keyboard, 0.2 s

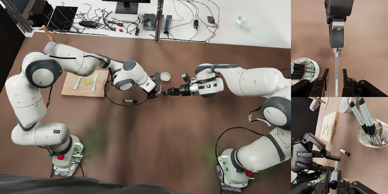R 134 1001 500, -89 45 6, 45 87 20, 15. L 70 1027 504, 44 90 -2, -6 0 -100, 29. Camera 1168, 1 90 43, 100 -1 0

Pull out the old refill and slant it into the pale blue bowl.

R> x15 L> d1 x1
